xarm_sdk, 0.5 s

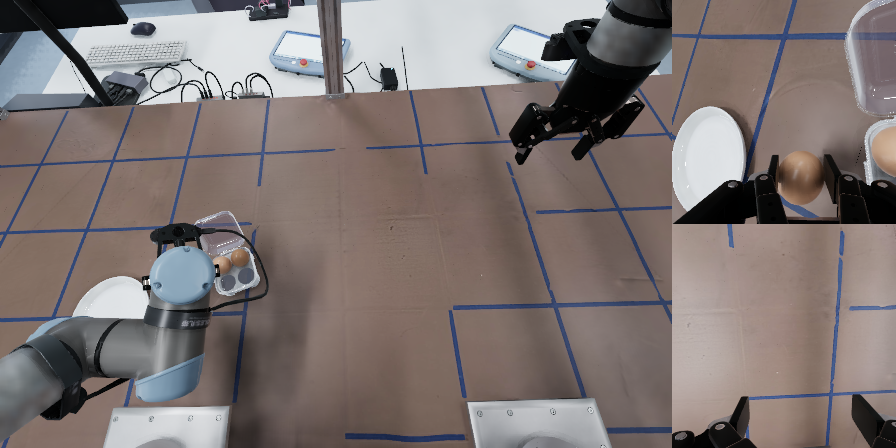R 512 -352 291, -14 -5 -99, -1 -100 6, 88. L 385 361 85, 21 51 -83, 28 -85 -45, 41. Camera 222 -14 694, 42 4 -91, -2 -100 -5
right.set_servo_cartesian([512.4, -351.7, 290.7, 176.8, 8.1, -0.9])
right.set_gripper_position(849)
left.set_servo_cartesian([384.8, 360.8, 84.9, -151.6, -18.8, 8.3])
left.set_gripper_position(400)

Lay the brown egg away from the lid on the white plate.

left.set_servo_cartesian([347.2, 478.8, 68.4, -156.8, 22.4, -6.0])
left.set_gripper_position(307)
